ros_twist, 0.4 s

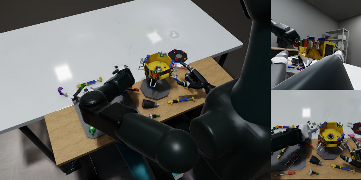R 406 -117 152, 55 75 35, 77 -63 12, 96, tips -20 14 210, -14 127 207, -28 67 143, -46 80 131, -69 89 130. L 549 142 25, 32 30 -90, 61 -79 -4, 9, tips 9 79 216, 3 110 212, 16 73 153, 34 84 140, 58 94 142. Camera -140 383 901, 56 -28 -78, -45 -89 0

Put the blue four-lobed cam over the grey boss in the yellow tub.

right_twist: {linear: {x: 0.000, y: 0.000, z: 0.000}, angular: {x: 0.00, y: 0.00, z: 0.00}}
right_gripper: {position: 0.096}
right_thumb: {thumb_x: 0.000, thumb_y: 0.000, thumb_z: 0.000}
right_index: {index_x: 0.000, index_y: 0.000, index_z: 0.000}
right_middle: {middle_x: 0.000, middle_y: 0.000, middle_z: 0.000}
right_ring: {ring_x: 0.000, ring_y: 0.000, ring_z: 0.000}
right_little: {little_x: 0.000, little_y: 0.000, little_z: 0.000}
left_twist: {linear: {x: 0.042, y: -0.017, z: 0.184}, angular: {x: -0.51, y: 0.19, z: -0.36}}
left_gripper: {position: 0.000}
left_thumb: {thumb_x: 0.000, thumb_y: 0.000, thumb_z: 0.000}
left_index: {index_x: 0.000, index_y: 0.000, index_z: 0.000}
left_middle: {middle_x: 0.000, middle_y: 0.000, middle_z: 0.000}
left_ring: {ring_x: 0.000, ring_y: 0.000, ring_z: 0.000}
left_little: {little_x: 0.000, little_y: 0.000, little_z: 0.000}
